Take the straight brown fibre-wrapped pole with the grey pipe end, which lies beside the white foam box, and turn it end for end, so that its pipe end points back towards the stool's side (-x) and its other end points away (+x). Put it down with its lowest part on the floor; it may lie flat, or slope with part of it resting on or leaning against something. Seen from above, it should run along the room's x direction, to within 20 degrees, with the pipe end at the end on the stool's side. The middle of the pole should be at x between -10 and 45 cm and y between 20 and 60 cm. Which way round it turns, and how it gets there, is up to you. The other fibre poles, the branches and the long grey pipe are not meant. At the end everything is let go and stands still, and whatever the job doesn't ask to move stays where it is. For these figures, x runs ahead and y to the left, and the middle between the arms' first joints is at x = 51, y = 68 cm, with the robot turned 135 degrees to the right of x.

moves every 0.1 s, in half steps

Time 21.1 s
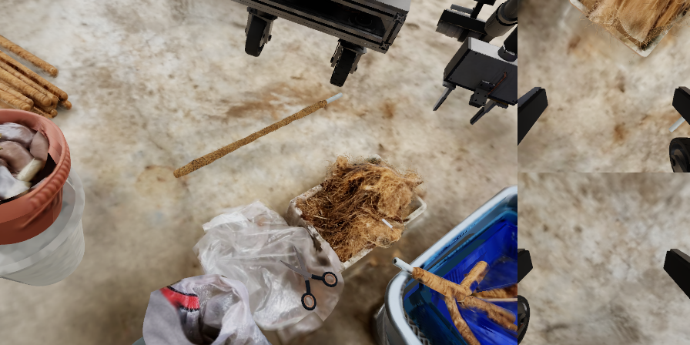C556 R444643479498600500406499535082e456629541 L637640392500600500406500535082e666623452

R506502494e502500498
R517506473496502498500e507498488 L502496500
R541516450496500496500e513498479 L502496500
R566526431498500494500e520496469
R592536419499500490500e526496461
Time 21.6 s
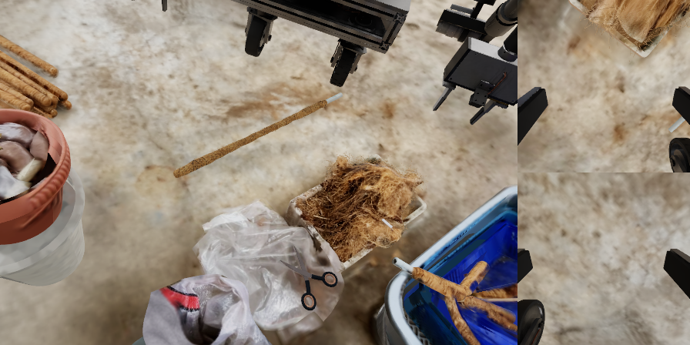C556 R455649469504600501406503535082e459629537 L637640392500600500406500534082e666623452

R615542412499502490500e530494456
R635548409501502490500e535490450
R653554414503502488500e539486444
R666556423505506490500e541484442
R670560437506510492500e541480440
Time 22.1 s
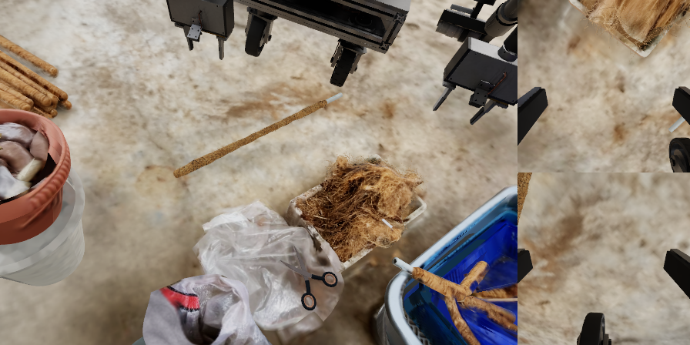C556 R496665448515599505409512540082e469626524 L637640392500600500406500534082e666623452

R665566453510512497500e543478442
R652568466510516501500e543474442
R640570473510520503500e541472444
R617572480508522506500e541470448
R591570485505524510500e539470452
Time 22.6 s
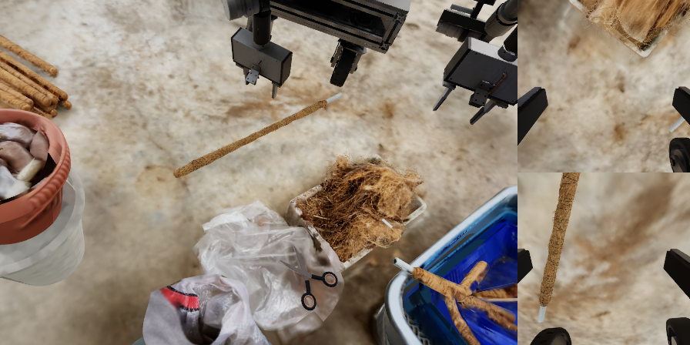C556 R534686442514598513418505557082e480620510 L637640392500600500406500534082e666623452

R567566486503526514500e536468456
R543560480501528516500e532468460
R527550475497526514500e530470466
R509540472495524514500e524476471
R501530474495520512500e519478477
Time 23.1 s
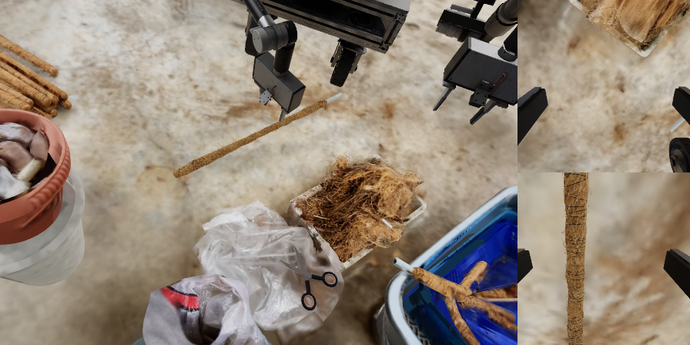C556 R542702439505599512435494576082e488613501 L637640392500600500406500535082e666623452

R499518476494514508500e513484483
R499506482496508504500e507490490
R501498488e504494494
R503494488
R503494490
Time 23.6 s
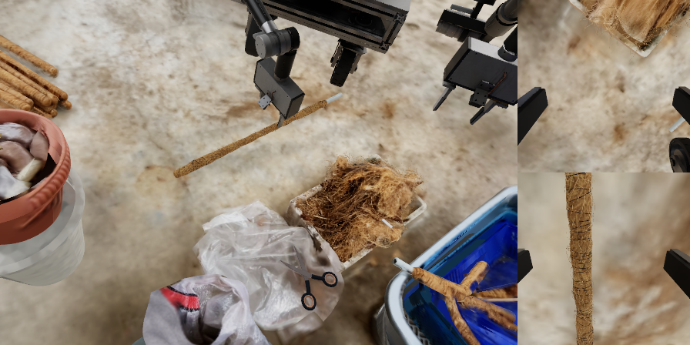C556 R542704437502599511439493579082e489611499 L637640393500600500406500535082e666623452

R503494490
R503494490
R502494492
R500496494
R500498496
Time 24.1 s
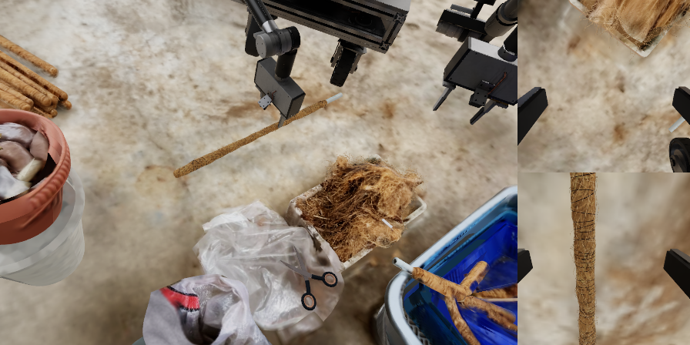C556 R542704436502599510439493579082e490611499 L637640393500600500406500535082e666623452

hold
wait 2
R500510494496502502495
R501520488492502504495
R501518490494502504500
R500518492496502504487e527514517
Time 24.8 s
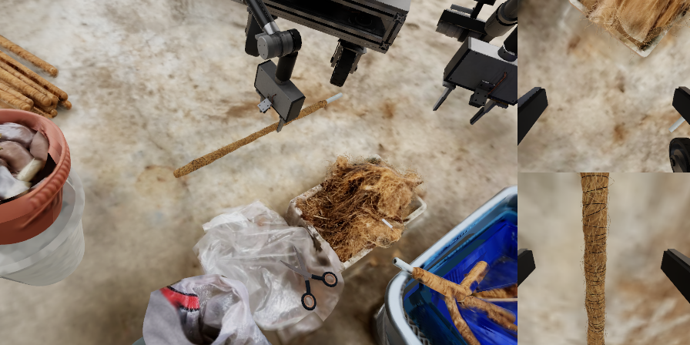C556 R541707433499600505441496580074e491611500 L637640393500600500406500535082e666623452

R501520490494500504487e533518522
R506522494496502500483
R504526498498502500486
R500526500498500500485
R502526502500500500488e527506511
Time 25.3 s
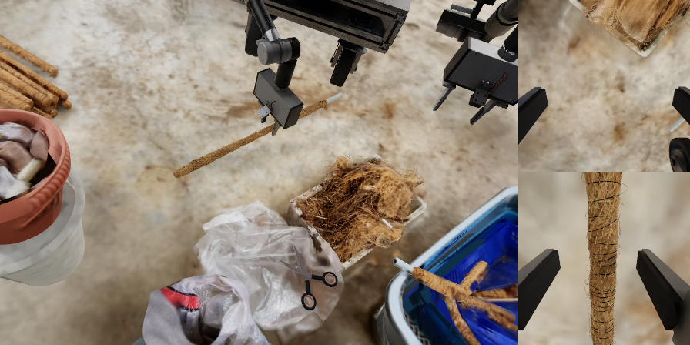C556 R541714432498600502442498581046e497613503 L637640393500600500406500535082e666623452

R500522502502500500489e531504512
R504518504502500500491
R504512502500500500494
R500508500
R500504500
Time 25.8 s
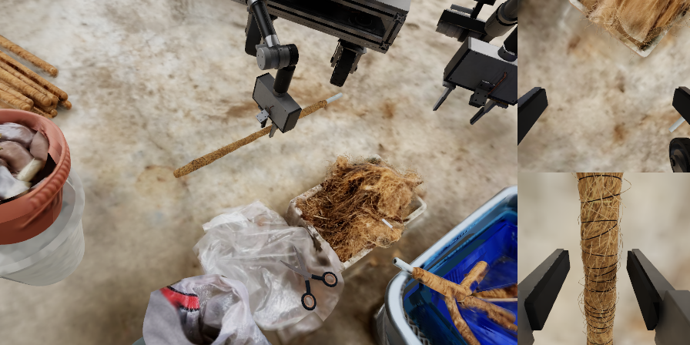C556 R541718432498600502442497581035e501614504 L637640393500600500406500535082e666623452

hold
R500502500500500500465
R500500500500500500465
R500500500500500500479
R500502500500500500479
R500500500500500500479
R500488500
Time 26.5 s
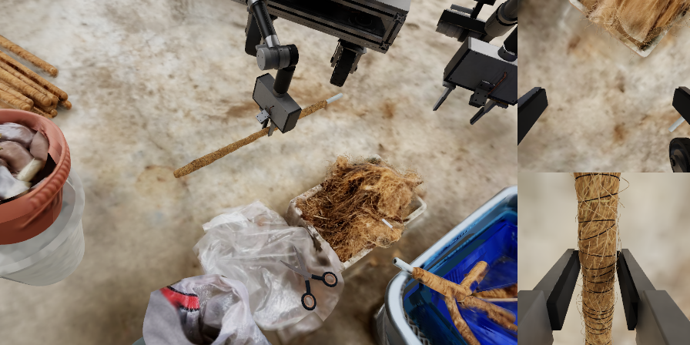C556 R541717432498600502442497581022e501614504 L637640393500600500406500535082e666623452

R498478498
R492478494
R491478489
R483480487
R481482485
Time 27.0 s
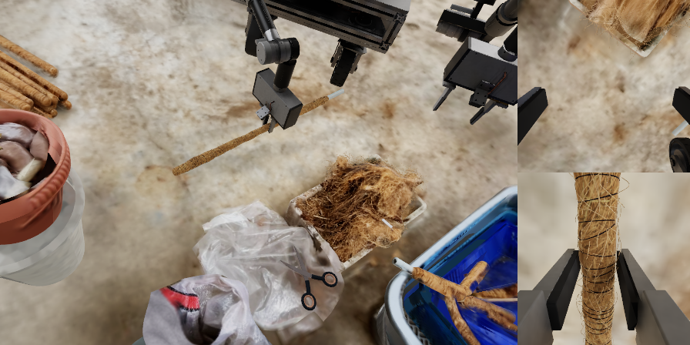C556 R540712431498600502441497581022e498614503 L637640393500600500406500535082e666623452

R483484485
R485484487
R492492494
R498500498
R500500498
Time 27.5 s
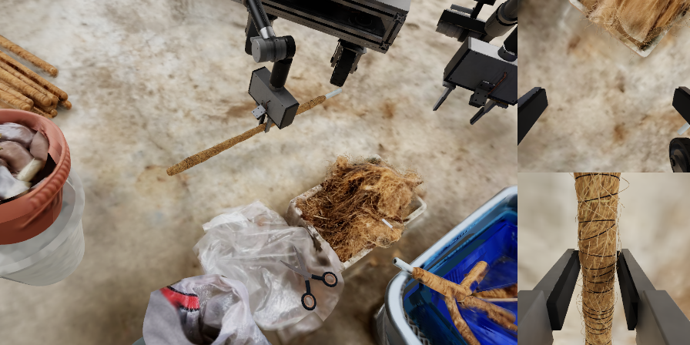C556 R537710429498600502441497581022e496613502 L637640393500600500406500535082e666623452

hold
hold
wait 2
R490496493500498500490
R483492485
R481492481500498500490
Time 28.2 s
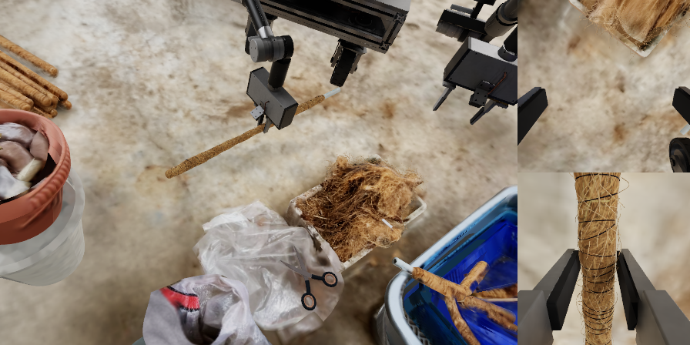C556 R536708427498600502440497580022e495612501 L637640393500600500406500535082e666623452

R481492481500496500490
R481492483500496500490
R481490483500494500490
R481488483500492500490
R481490483500494500490
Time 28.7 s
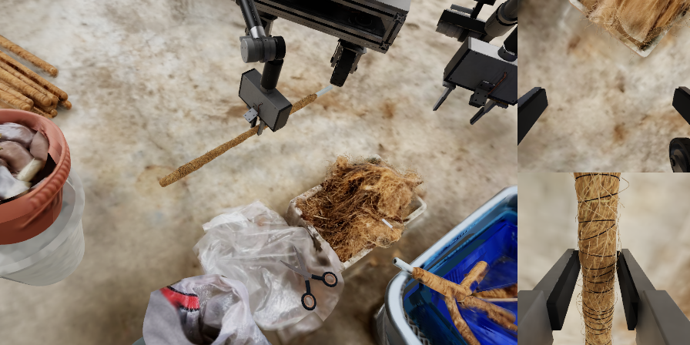C556 R531706422499600502436497576022e494609498 L637640393500600500406500535082e666623452

R481490483500492500490
R481488485498490500490
R479488485498490500490
R479490487500490498490
R479488487500488498490
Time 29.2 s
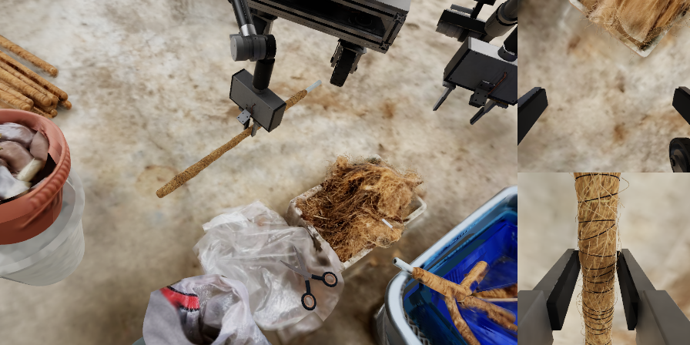C556 R525703418499600502428498570022e491608496 L637640393500600500406500535082e666623452

R477486489500486500490
R477486489498484500490
R481486489498484500490
R478486491500484500490
R478484491498482498490
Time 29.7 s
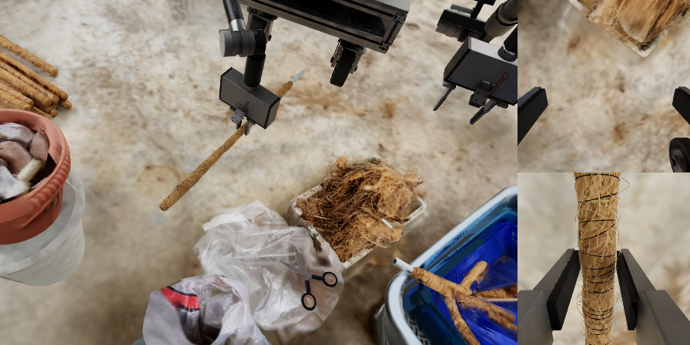C556 R520699415501600501418500558022e486607495 L637640393500600500406500535082e666623452

R478484493498482498490
R478484497498480500490e481508509
R476484497496478500490e479510511
R478484497496480498490
R478486501498478498490
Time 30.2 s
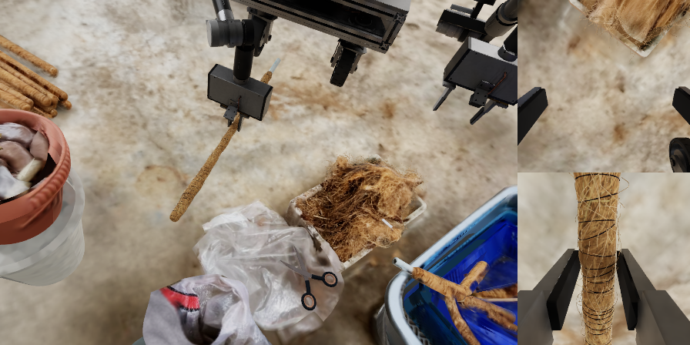C556 R514694414502600498408502539022e479608497 L637640393500600500406500535082e666623452

R480484501496476498490
R480484503496476500490
R478484505496474500490
R478484507494472498490
R479486511494472498490
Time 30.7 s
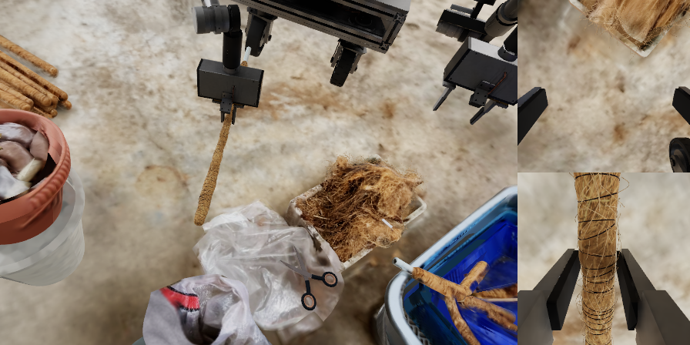C556 R509689415505600494401506514022e469610501 L637640393500600500406500535082e666623452

R479488513494472500490e473514523
R479486513494470500490e475514523
R483490517496470500490
R483490517494468502490
R483490517494466502490
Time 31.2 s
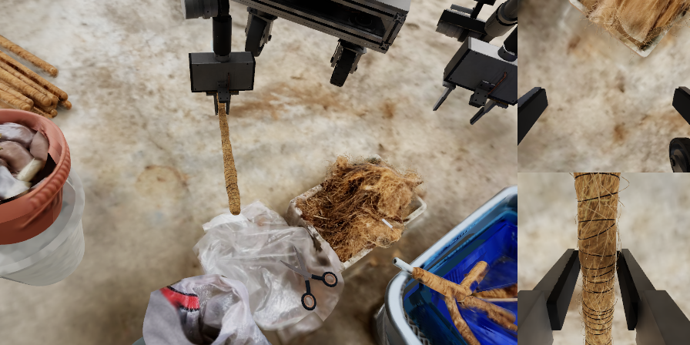C556 R504685419507599490402506483022e461613507 L637640393500600500406500535082e666623452

R483492521494466502490
R483496521494466504490
R483498523496466504490
R485500525496466504490
R487502523496466504490
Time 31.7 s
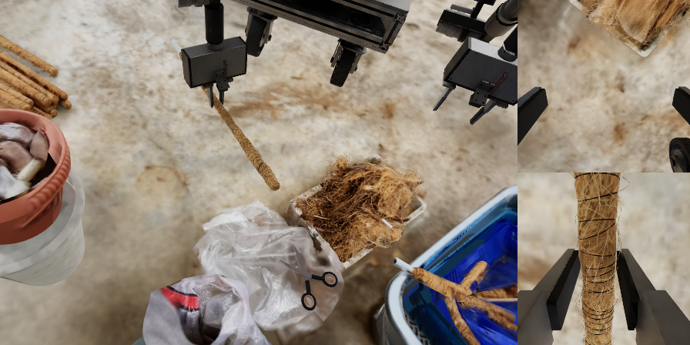C556 R500684425508599488413501451022e452614512 L637640393500600500406500535082e666623452

R487506523498464506490e487510521
R489508523498464506490e493512522
R495512526500466504490
R493514524500466506490
R493518522500464506490
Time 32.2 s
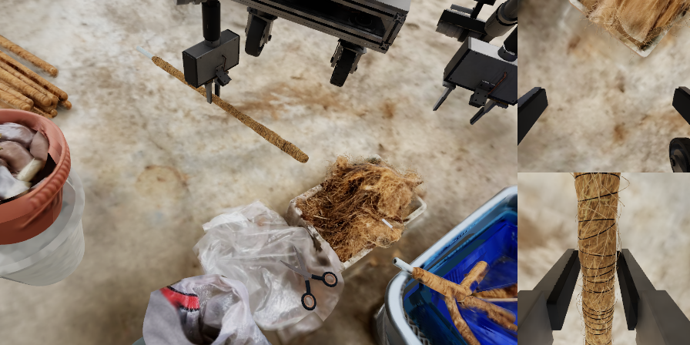C556 R498687431507599489435497424022e448615516 L637640393500600500406500535082e666623452

R493518520502464506490
R493520518502466508490e509512511
R495520516502466506490e515516511
R501522514504466504490
R497524514504466506490
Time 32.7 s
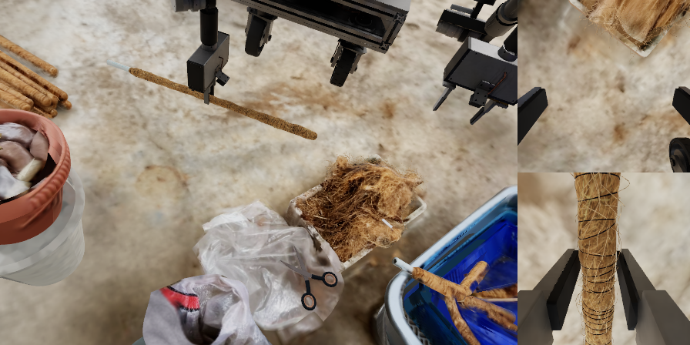C556 R495693436504600494465496407022e448617518 L637640393500600500406500535082e666623452

R497524512504464506490
R497524510504464504490e518512505
R497524510504464504490e524516509
R501526510504466504490
R500526508502466504490
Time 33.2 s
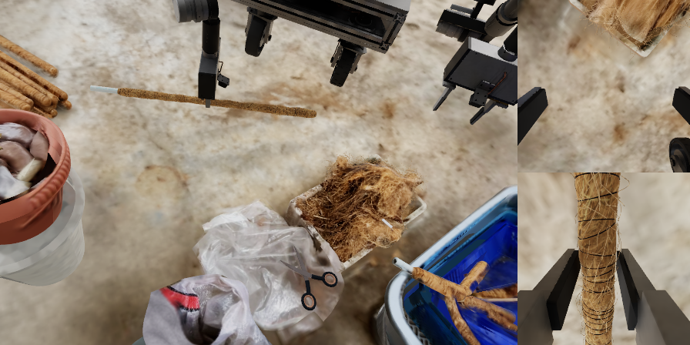C556 R495700439501600498500498400022e451618518 L637640393500600500406500535082e666623452

R500526506502464502490
R500526506504464502490e522514507
R498526506502466502490e526518509
R504526506500470500490
R500528506502474500490
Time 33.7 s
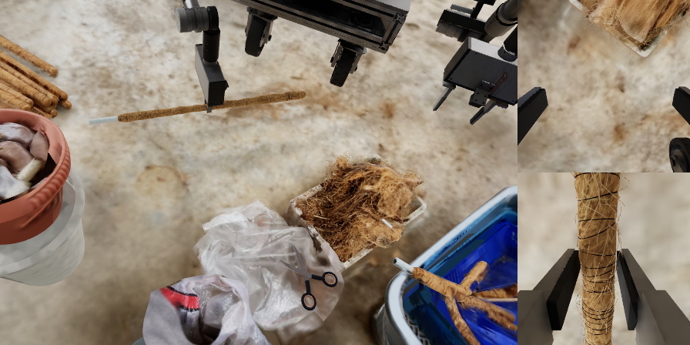C556 R495707440501600500532500405022e454620519 L637640393500600500406500535082e666623452

R500528504502476500490
R500526502500486502490e525516513
R500526502500494502490e529520518
R504530504500496498490
R502522504500496498490
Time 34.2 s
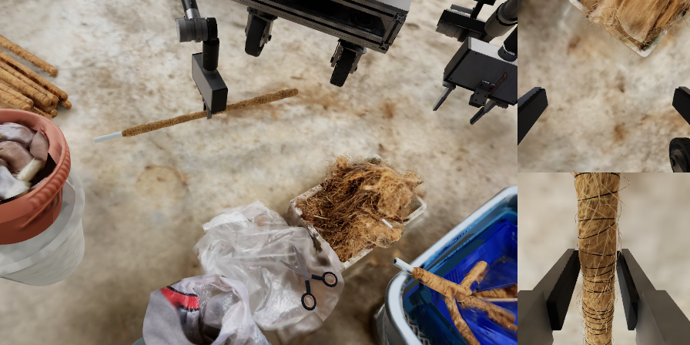C556 R494714441500600500543500410022e458622521 L637640393500600500406500535082e666623452

R500516502
R502514500
R502508502500500500524e516508507
R500502502500500500524e512508507
R502500500500500500512
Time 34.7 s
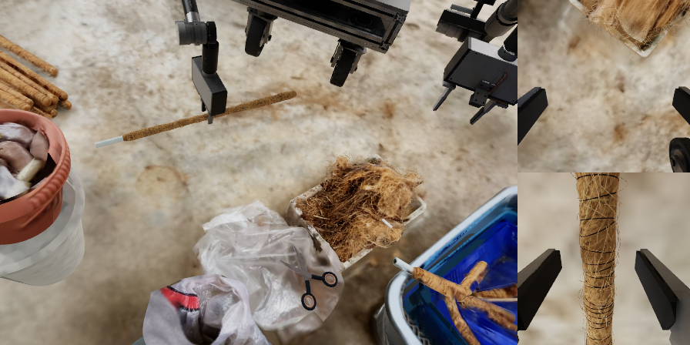C556 R494717441500600500543500410045e460624522 L637640393500600500406500535082e666623452

R500500500
hold
hold
R500488500500500500520
R500476500500500500520
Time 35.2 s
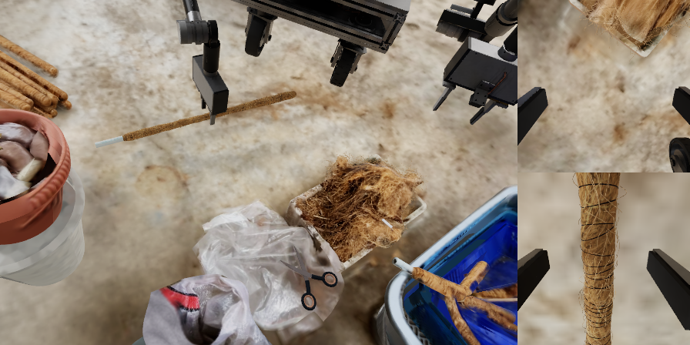C556 R496715441500600500544500410063e460623522 L637640393500600500406500535082e666623452

R500474500500500500505
R502474500
R498474498500500500516
R498474498500500500516
R500472500
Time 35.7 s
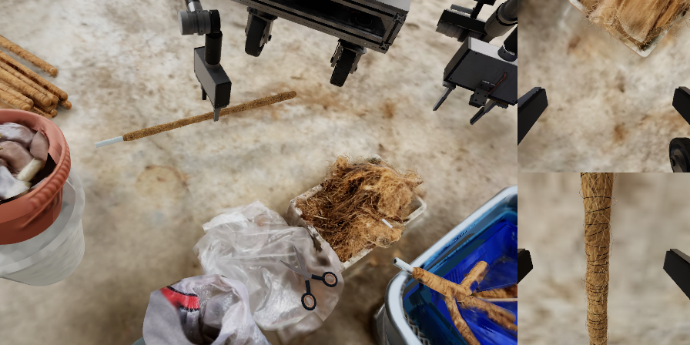C556 R496708441501600500544500410082e458623521 L637640393500600500406500535082e666623452

R500472500
R500474498
R500472498
R500472500
R498474500
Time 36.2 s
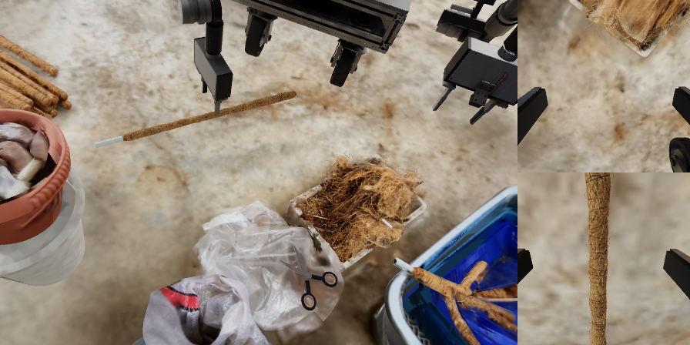C556 R496700442501600500544500410082e456622521 L637640393500600500406500535082e666623452

R498486500
hold
hold
hold
hold
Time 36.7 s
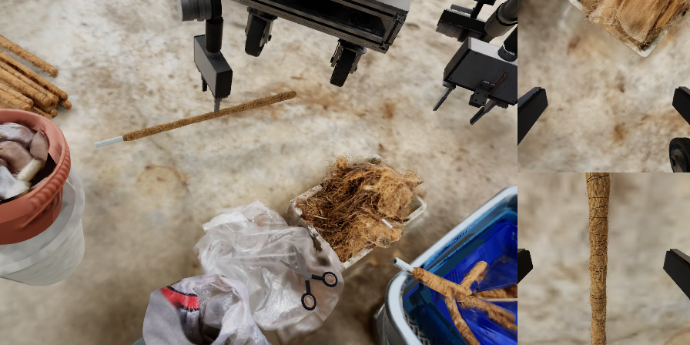C556 R496699441501600500544500410082e456621521 L637640393500600500406500535082e666623452

hold
hold
hold
hold
hold
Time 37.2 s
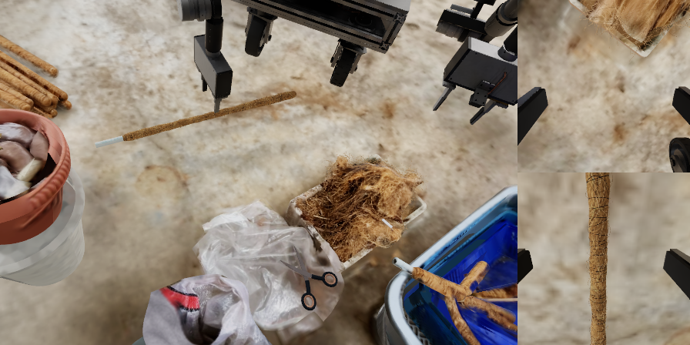C556 R496699441501600500544500410082e456621521 L637640393500600500406500535082e666623452

hold
hold
hold
hold
hold
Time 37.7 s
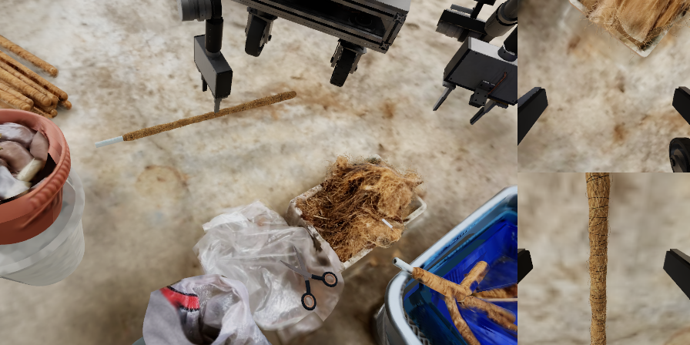C556 R496699441501600500544500410082e456621521 L637640393500600500406500535082e666623452

done
